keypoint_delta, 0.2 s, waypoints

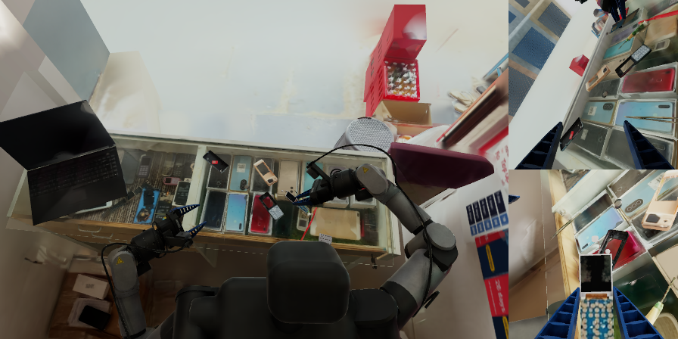R 138 1081 394, -80 60 -7, 33 53 78, 35. L -207 1019 321, 76 27 59, 27 70 -66, 65. Camera 1172, -2 90 43, 100 2 0

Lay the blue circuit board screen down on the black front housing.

R476505492485468512476470483 L520513505505491494526481473
